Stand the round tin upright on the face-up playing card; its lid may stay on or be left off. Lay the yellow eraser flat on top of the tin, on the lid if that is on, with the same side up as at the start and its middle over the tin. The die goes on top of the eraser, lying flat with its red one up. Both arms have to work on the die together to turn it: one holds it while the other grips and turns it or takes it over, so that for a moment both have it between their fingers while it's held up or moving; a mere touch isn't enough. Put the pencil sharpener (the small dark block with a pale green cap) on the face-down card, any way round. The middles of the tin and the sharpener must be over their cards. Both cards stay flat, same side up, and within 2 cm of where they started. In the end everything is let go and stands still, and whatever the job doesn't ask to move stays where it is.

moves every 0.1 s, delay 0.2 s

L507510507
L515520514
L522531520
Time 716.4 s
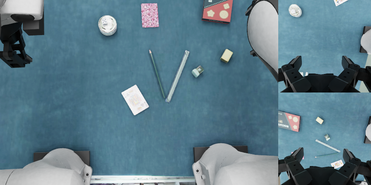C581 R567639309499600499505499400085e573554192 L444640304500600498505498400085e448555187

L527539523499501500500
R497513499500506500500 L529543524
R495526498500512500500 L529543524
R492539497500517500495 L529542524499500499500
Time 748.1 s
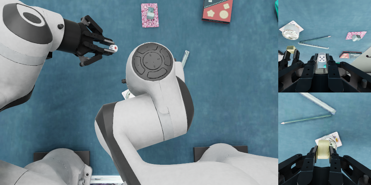C581 R507689285498600500510501400023e549553204 L486674312571571501501497600016e441546227

R498520494499506498490 L498502502
R502521498499504499490
R505522500499503500490
R506520500e487499521
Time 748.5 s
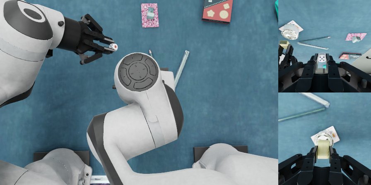C581 R502692281500600501502501400023e547553205 L486675313571570500500500600016e442546229

R506517499e489500516 L500499498
R506515499 L500499498
R507514500 L500499498
R507514500 L500499498
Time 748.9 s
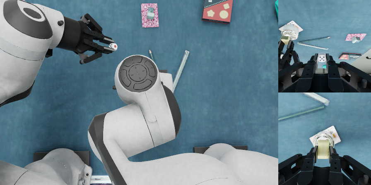C581 R502696281499600500500500400023e544552211 L486675313571570500500500600016e442546230

R508515499 L500499498
R508512499 L500499498
R508509499 L500499498
R509507499 L500499498
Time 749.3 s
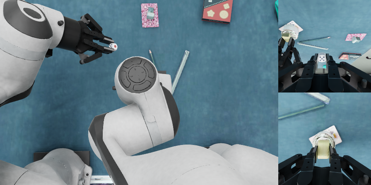C581 R501699281499600501500501400023e543552215 L486675313571570500500500600016e442546230

R509506499 L500499498
R510506499 L500499498
R509505500
R508504500
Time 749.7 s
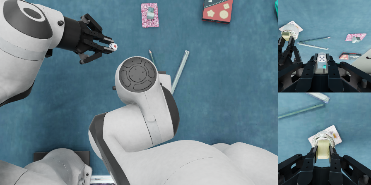C581 R501700281499600500500500400023e543552217 L486675313571570500500500600016e442546230

R507502500
R506501501
R505501501
R505501501
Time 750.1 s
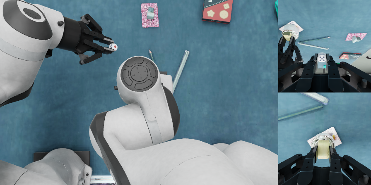C581 R502701281499600499499499400023e542552217 L486675313571570500500500600016e442546229

R505501501
R505501500
R504501500
R504501500
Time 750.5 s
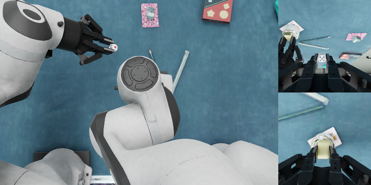C581 R502701281499600499500499400023e542552217 L486675312571570500500500600016e441546229

R503501499
R503501499
R502501499
R502501498
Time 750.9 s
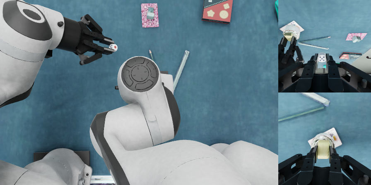C581 R503701281500600500500500400023e541552217 L486675312571570500500500600016e441546229

R501501498
R501501498
R501501498
R501501498
R501501498
R501500498
R501500498
R501500498500500500524
R500500498500500500524
R500486499500500500524
R497471500500500500516
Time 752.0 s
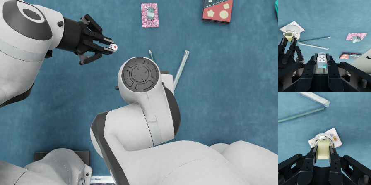C581 R503701281500600500500500400023e541552216 L486675312571570500500500600016e441546229

R491459507500500503507
R489453512501499505500
R489454521501499512500
R488456527500499519500
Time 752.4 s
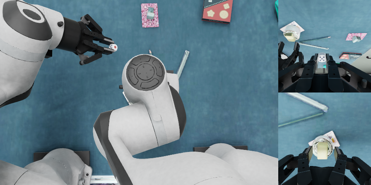C581 R506696281500600500499500400048e545552210 L486675312571570500500500600016e441546229

R489461532499499523500
R491467534498499525500
R491471534497499526500
R490473534497499526500
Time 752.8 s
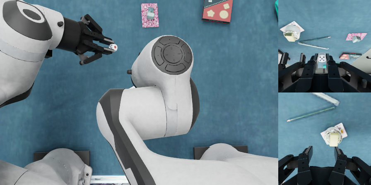C581 R504685289486599503499503400048e550553202 L486675312571570500500500600016e441546229

R486473534497498527505
R483472536497498527505
R479474537497498529500
R478476538497498529500
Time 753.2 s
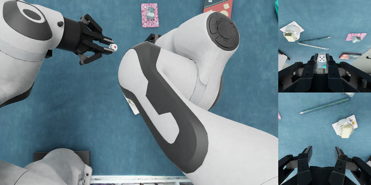C581 R506677300461592504498504400051e555550208 L486675312571571500500500600016e441546229

R473489533497498525500
R471500528497498520500
R470507522497498515500
R472509517496499511500
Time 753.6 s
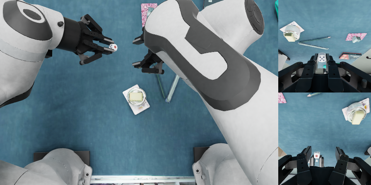C581 R502672308441580504498503400053e558548217 L486675312571571500500500600016e441546229

R476509516497499509500
R480508516498500507500
R483507516499500505500
R484506515499501504500
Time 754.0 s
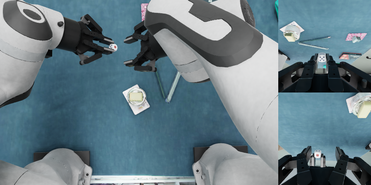C581 R496675309433575500500501400053e559547228 L486675312571571500500500600016e441546229

R484505514500501504500
R484505513500501504500
R485505513500501504500
R487503513499501503500
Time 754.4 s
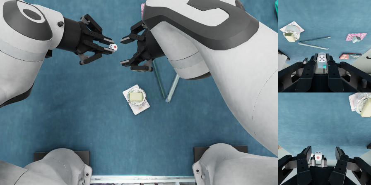C581 R494677309432573500500500400053e559547233 L486675312571571500500500600016e441546229

R489501513
R490499513
R491498513
R492498512
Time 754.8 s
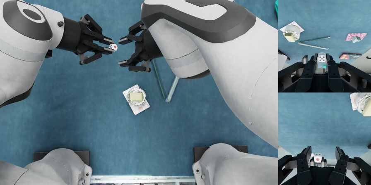C581 R493678310431572500500500400053e559547236 L486675312571571500500500600016e441546229

R492498512
R493499511
R495500508
R498501505
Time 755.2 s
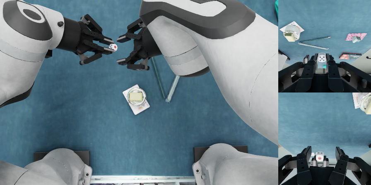C581 R491678311430572501500500400053e559548237 L486675312571571500500500600016e441546229

R500501502
R502500500
R503499500
R502499499
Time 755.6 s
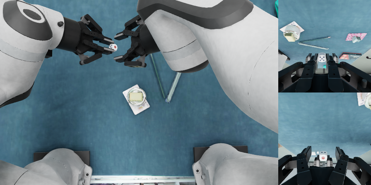C581 R490678313429571500499499400053e560548240 L486675312571571500500500600016e441546229

R502499499
R501499498
R501499498
R501499498
R501499498
R501499498
R501498498
R501497498
R501498498
R501498497
R501499497
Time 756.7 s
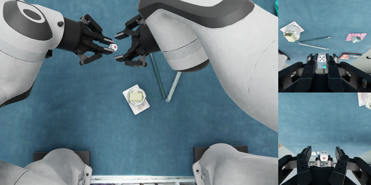C581 R490678313429571501499500400053e560548240 L486675312571571500500500600016e442546229

R501499496
R501499497
R501499497
R500499498
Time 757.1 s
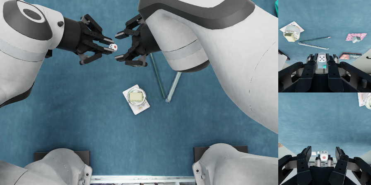C581 R490678313430571501499500400053e560548239 L486675312571571500500500600016e442546229

R499499498
R499499499500499501460
R499500499500500500460
R500500500500500500460
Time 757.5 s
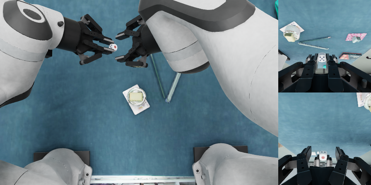C581 R491678313430571501499500400053e559548239 L486675312571571500500500600016e442546229

R500500500500500500461
R500500500500500500471
R500500500500500500481
R499500500500500500484
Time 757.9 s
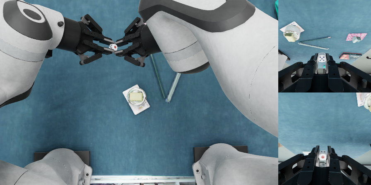C581 R490678312430571501499500400019e559548238 L486675312571571500500500600016e442546229

R499500500500500500484
R499500500500500500484
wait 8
L499500501500500500524
L499499501500500500524
L499499501500500500524
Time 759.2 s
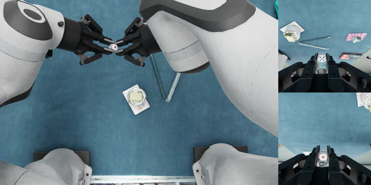C581 R491678313429571501499500400016e559548239 L486675312571571500501500600016e442546229

L500499500500500500515
R502500502 L492491498500501500511
R502500502 L484483498499501500505
R507503491500501492490 L477473498500501499510
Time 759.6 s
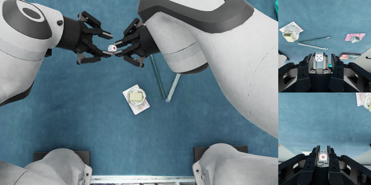C581 R490678312430571500500500400016e559548238 L485674313571571500500499600042e441546229

R513507480500501484490 L476464497500500498507
R518510469500500476490 L478458495500500497518
R520510461501500472490 L481456492500501497511
R521508459502500470490 L483455491500501497521
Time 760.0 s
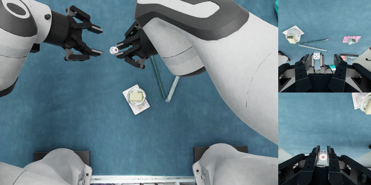C581 R492679310435576499500499400016e559548236 L478670315569572500500500600052e440546225

R523507459503501470490 L484455491500501497513
R525507461503501470490 L484456491500501497522
R527507463504501470490 L484457491500502498513
R526508466504501471490 L490468491500502498510
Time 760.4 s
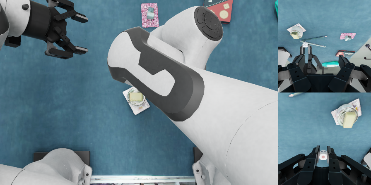C581 R496683298458591496501496400016e556548223 L471659315569572501499500600073e437547216

R525509467504501472490 L497479491
R520506478503501480490 L502489490
R517510485502501484490 L504494490499502498500
R515512490501501488490 L504496490
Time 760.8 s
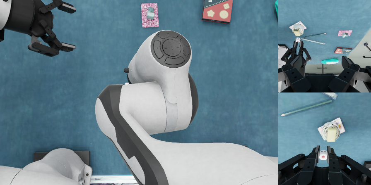C581 R501686286485599498500498400016e553550209 L467651315570572502499499600085e436548210

R511515492500500490490 L504496490
R507516494499500493490 L503496492
R503515497499499496490 L501497494
R499513499 L501498496
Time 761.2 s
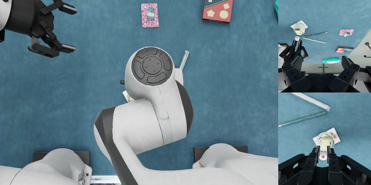C581 R506689282498600500499500400016e550553203 L468650314570571500500500600085e436548209

R496513500 L501500497
R495513501 L501501498
R494513500
R494513500
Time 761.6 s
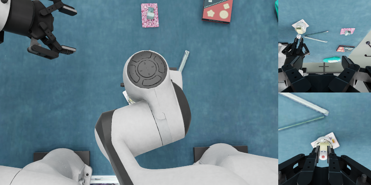C581 R508693282502600500499500400016e548553205 L468649313571570500501500600085e436548208

R493510500
R493507500
R493504501
R493503501
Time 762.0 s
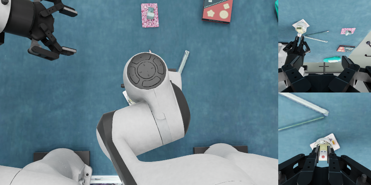C581 R508695281502600500499500400016e547552209 L468649312571570500501500600085e436548207

R493502502
R493502502
R494502501
R495501500
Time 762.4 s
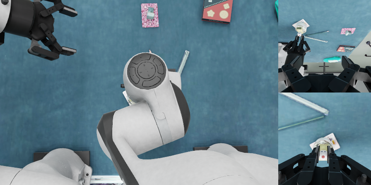C581 R508696281502600500499500400016e547551211 L468649312571570500501500600085e436548207

R496500500
R497499500
R498499501
R499498501
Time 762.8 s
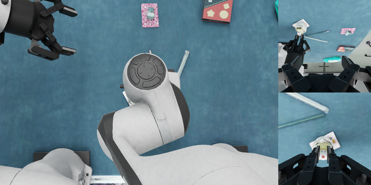C581 R507697281501600500500500400016e547551213 L468649312571570500501500600085e436548207

hold
hold
hold
hold
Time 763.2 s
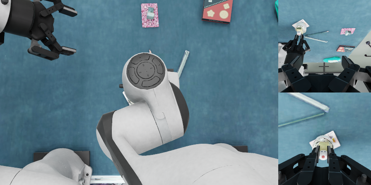C581 R506696281500600500500500400016e547551214 L468649313571570500501500600085e436548207

R501499500500500500520
R501499500500500500520
R501499500500500500520
R501499500500500500511
R501488500
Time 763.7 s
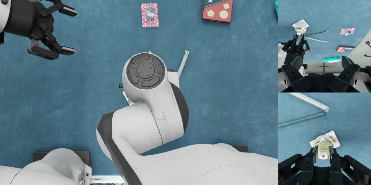C581 R506696282500600500500500400030e547551213 L468649313571570500500499600085e436548207

R501477500
R500468499501500500508
R499461499502499500508
R499458498502498500526
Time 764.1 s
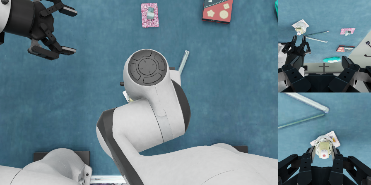C581 R506694282500600498498498400038e548551210 L468649313571570500501499600085e436548207

R500457497502498500520
R501457497501498500537
R502458497501498500528
R502470497501497500518
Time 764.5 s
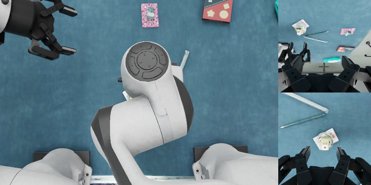C581 R506683282500600499497499400062e552555196 L468650313571571500501500600085e436548207

R503482497501497499509
R504493496500497499500
R504498495499497499500
R504500495498498499500
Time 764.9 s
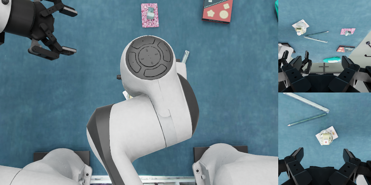C581 R505674283499600501497501400085e554559187 L468650313571571500501500600085e436548208

R503501495498498499500
R503500496
R502500498
hold
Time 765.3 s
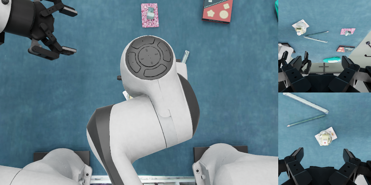C581 R506674282500600500498500400085e554559186 L468650313571571500501500600085e436548208

hold
hold
hold
hold
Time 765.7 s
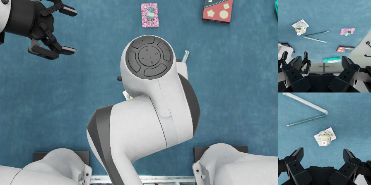C581 R506674282500600500499500400085e554559186 L468650313571571500501500600085e436548208

hold
hold
hold
hold
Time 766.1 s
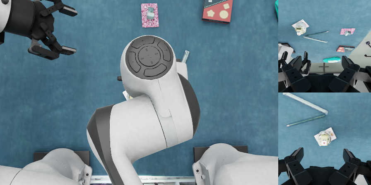C581 R506674282501600500499500400085e554559186 L468650313571571500501500600085e436548208

hold
hold
hold
hold
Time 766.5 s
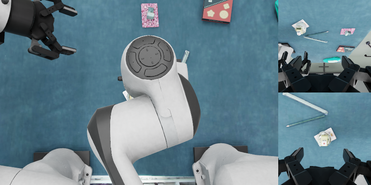C581 R506674282501600500499500400085e554559186 L468650313571571500501500600085e436548208

done
